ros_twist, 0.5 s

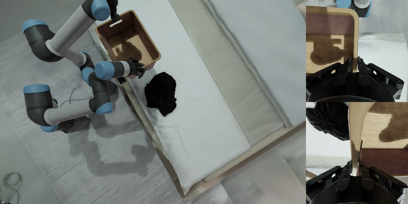R 380 502 792, 23 58 -78, -93 37 0, 16. L 42 638 787, -7 -20 -98, -93 37 -1, 14. Camera 598 327 1587, -6 6 -100, 79 61 -1

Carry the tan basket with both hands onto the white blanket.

right_twist: {linear: {x: -0.039, y: 0.041, z: -0.009}, angular: {x: 0.00, y: 0.00, z: 0.00}}
right_gripper: {position: 0.000}
left_twist: {linear: {x: -0.038, y: 0.041, z: -0.008}, angular: {x: 0.00, y: 0.00, z: 0.00}}
left_gripper: {position: 0.000}
